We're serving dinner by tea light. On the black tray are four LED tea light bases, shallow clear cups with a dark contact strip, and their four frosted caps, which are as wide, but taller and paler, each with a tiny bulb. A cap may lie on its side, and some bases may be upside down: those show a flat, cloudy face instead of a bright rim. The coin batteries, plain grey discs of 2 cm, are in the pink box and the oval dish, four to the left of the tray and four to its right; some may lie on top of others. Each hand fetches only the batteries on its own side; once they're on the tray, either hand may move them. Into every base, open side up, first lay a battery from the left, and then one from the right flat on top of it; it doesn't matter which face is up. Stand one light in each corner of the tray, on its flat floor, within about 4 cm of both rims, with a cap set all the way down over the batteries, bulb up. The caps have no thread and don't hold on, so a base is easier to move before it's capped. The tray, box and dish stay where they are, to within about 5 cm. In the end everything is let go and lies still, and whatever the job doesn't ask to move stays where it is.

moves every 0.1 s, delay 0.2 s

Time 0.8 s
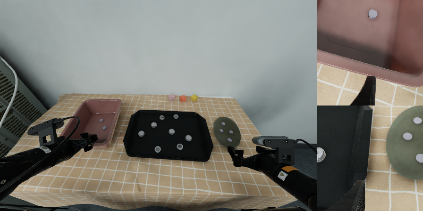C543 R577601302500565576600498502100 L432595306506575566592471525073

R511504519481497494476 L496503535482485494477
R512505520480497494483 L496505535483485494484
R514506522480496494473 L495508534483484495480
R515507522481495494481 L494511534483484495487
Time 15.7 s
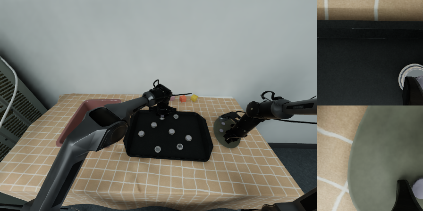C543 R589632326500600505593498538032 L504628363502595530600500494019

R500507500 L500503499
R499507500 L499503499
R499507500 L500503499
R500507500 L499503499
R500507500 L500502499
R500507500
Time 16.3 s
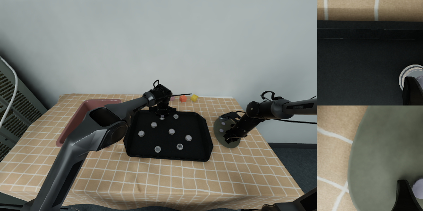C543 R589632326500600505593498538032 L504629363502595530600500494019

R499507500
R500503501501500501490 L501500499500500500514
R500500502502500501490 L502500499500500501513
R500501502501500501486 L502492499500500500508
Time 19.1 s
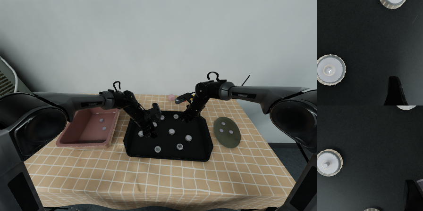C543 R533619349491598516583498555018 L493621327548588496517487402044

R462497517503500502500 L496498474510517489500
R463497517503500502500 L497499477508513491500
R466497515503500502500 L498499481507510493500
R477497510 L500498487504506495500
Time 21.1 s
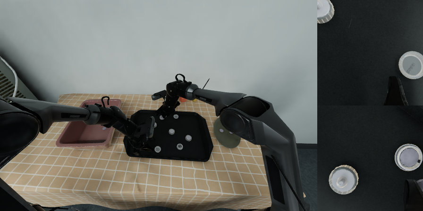C543 R507623359486597521583500555018 L492623314559580495491501400044

R499496504
R500497502
R500499501
hold
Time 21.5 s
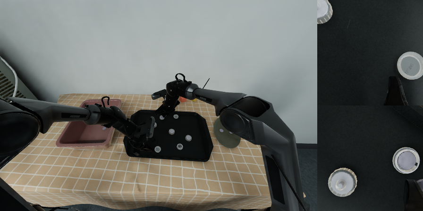C543 R507622360486597522583499555018 L492623314560580495491501400044

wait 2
R496506503 L508504500
R492511505499499500500 L515508500
R490515506 L518510501
R491515505 L517508505502498501500
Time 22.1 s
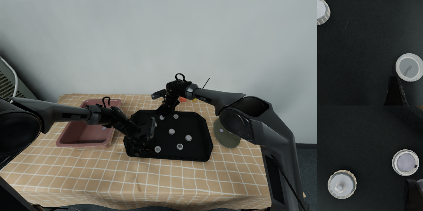C543 R506623361486596523583499555018 L494625312560580493490499401044

R494512502 L511508507503498501500
R496508501 L507507508503498500500
R498505500 L504508508503498500500
R498504500 L503507507503498500500
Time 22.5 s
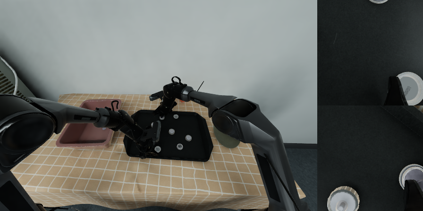C543 R504627363486596522583499556018 L498628312559580492490498401044

R498504500 L502508506
R499505500 L501508505
R499504500 L500507504
R499503499 L499505503
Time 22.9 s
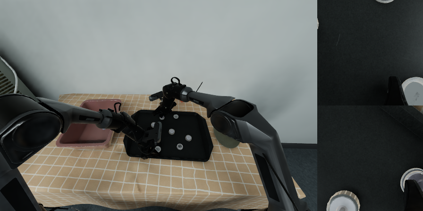C543 R503628364486596522583499556018 L500630313560580494491499400044

R499502499 L499503503
L499502503
L498502503
L498502503
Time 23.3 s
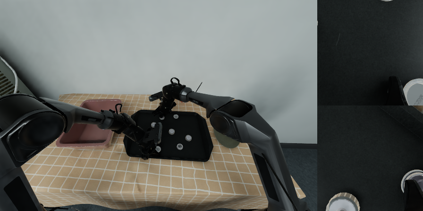C543 R503628364486596522583499556018 L500631313560580494491500400044

L498501502
hold
hold
R501500499499500500514 L500500501500500500480
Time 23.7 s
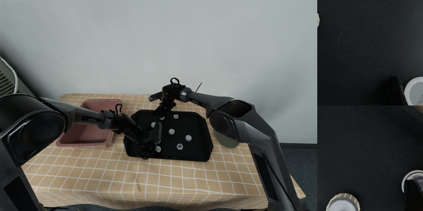C543 R503629364486596522583499556018 L499632313559581495491501400044

R501501498499500500513 L500500501500500500480
R501494499499500500508 L501492501500500500489
R501487499 L502485502
R501488500 L501480502501506504500
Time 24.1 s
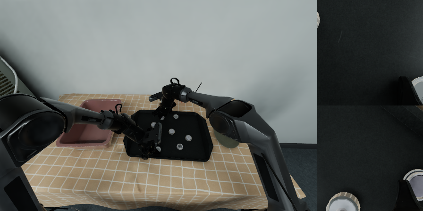C543 R503628363486597522583499556031 L499632313559581495491500400028

R500491500 L501477502503513508500
R500493501 L497482500503517513506
R500494501 L493488499502517516500
R500494501 L490492499503514519500
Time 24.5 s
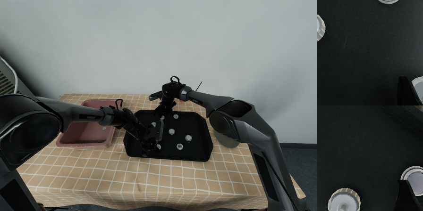C543 R503627363487597520583499556031 L499627314552585492482501402028

R500495501 L489495501504512520500
R500495501 L488499501504510521500
R500496501 L488501502505509521500
R500497501 L488502502506508522500
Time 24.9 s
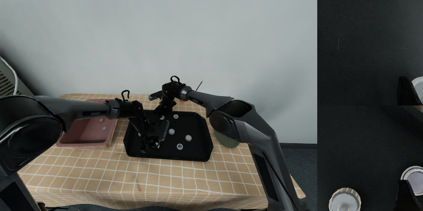C543 R503626363487597521583499556031 L497625314533594489468500405028

L488503503507508522500
L488502504508507522500
L489502504509507522500
L489501505510506521500
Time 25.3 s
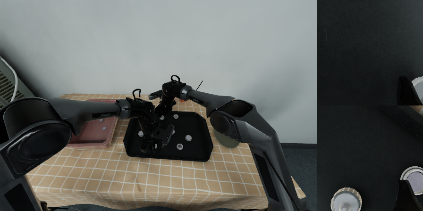C543 R503626363486597521583500556031 L494627314509599494459498409028

L489501505511506521500
R503492501505501503500 L489501506512505520500
R506485502510502506500 L489500507513505520500
R510485501513502508500 L490500507514505520500
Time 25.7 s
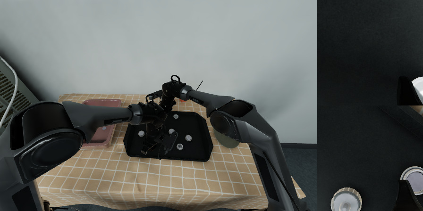C543 R503625363486597521583500556031 L491628315487599504452498412028

R513490501514503509500 L490499508514505520500
R516496500513503509500 L491499507514505519500
R515499500512503508500 L491499507513505517500
R511500501509502506500 L493499506511504513500
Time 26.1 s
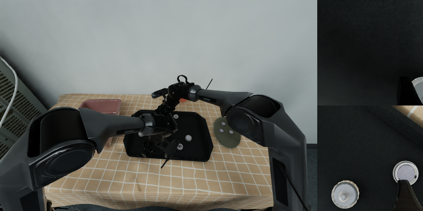C543 R507620362477590536584500554031 L488630316466592520446499416028

R508502501507502505506 L495500506508503508500
R507504501506502504506 L496502505504501505500
R508506500506502503500 L496503503502500503500
R508507500506502503500 L497504503
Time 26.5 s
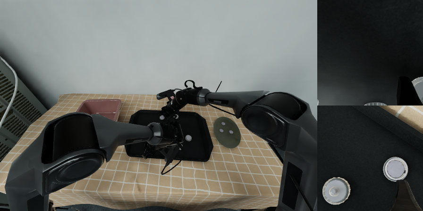C543 R509620361473586543585500553036 L487630317460587527444500417028

R508506500505501503500 L498504503
R506504502503501502500 L498503503
R504502502 L498503503
R502501502 L499503503
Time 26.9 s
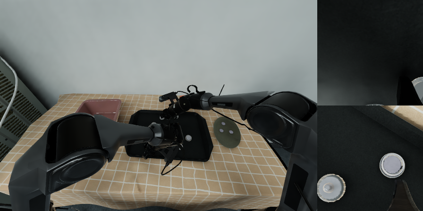C543 R511622361471584546585500552036 L487631317459587528444500417028

R502501502 L499503503
R502502501 L498503502
R502502501 L499502502
R502502501 L499502502
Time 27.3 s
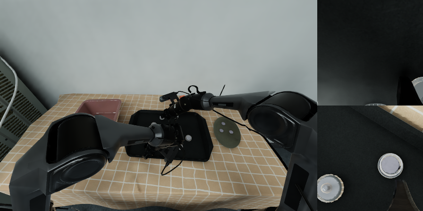C543 R511621361471584547585500552036 L487631317459587529444500417028

R502501501 L499502501
L499502501
L499502501
L499502501
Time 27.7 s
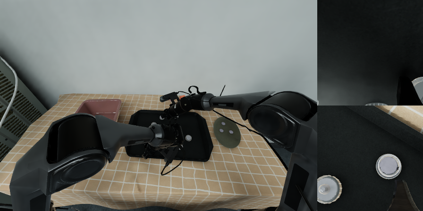C543 R512622361471583547586500552036 L487631317459586529444501417028

L499502501
R503501498504500502500 L499502501500500500514
R506502496509501504500 L499502501500500500512
R510502496512502506506 L500497502496500492508
R511500497513503508506 L500493502492500485500
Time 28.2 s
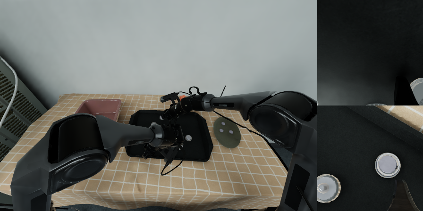C543 R513622360470581550586500551036 L486631317458586529444500417039

R513498499514503508506 L501493501488501480500
R513498499514502508500 L502494499487501479500
R513498498514502507500 L504494498486501479500
R513498497514502507500 L505493498486501478500
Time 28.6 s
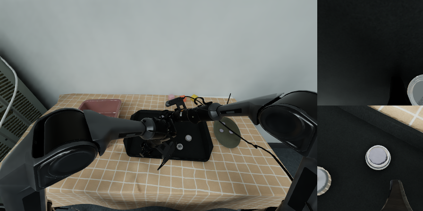C543 R517623359466571562588500548044 L485632318473594519444501417040

R513499497513502506500 L506493497487501478500
R514499498513503506500 L506493497487501478500
R509498500509502504500 L506492497491501484500
R509501499507502503500 L506491497491502484500
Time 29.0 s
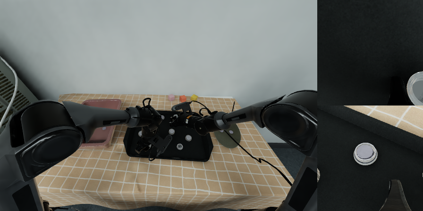C543 R522623357463559572589500546044 L485632318494600503445499417040

R508504498505501502500 L506491497491501484500
R508506497504501501500 L506491497493502486500
R507507497503501501500 L506491497492501485500
R506508498503501501500 L505493496491501484500
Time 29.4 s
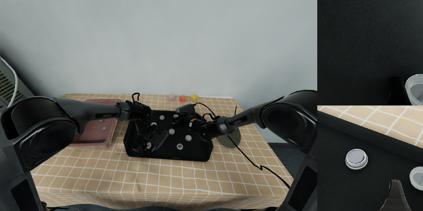C543 R525622357463551577590500544044 L486632317509599492444498417040

R506508498 L505493496491501485500
R504510498 L505493497490501484500
R502512499 L505493497489501482500
R500511499 L506493496491502486500
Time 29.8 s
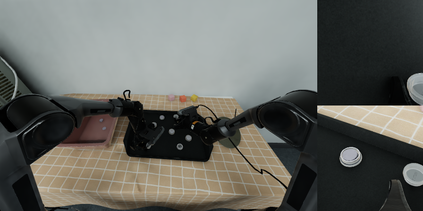C543 R527623356463548579590500543044 L486632318524596484445500416040

R500509499 L506493496495502491500
R500506499 L505493496498501495500
R500505499 L505493496499501497500
R500505499 L504493496499501498500
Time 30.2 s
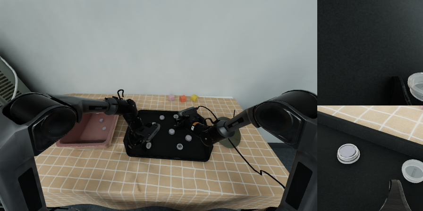C543 R527624357463548579591500543044 L486632318533592478445500417040

R500505499 L504493497
R500505499 L504493497
R499503499 L503494498
L503495500
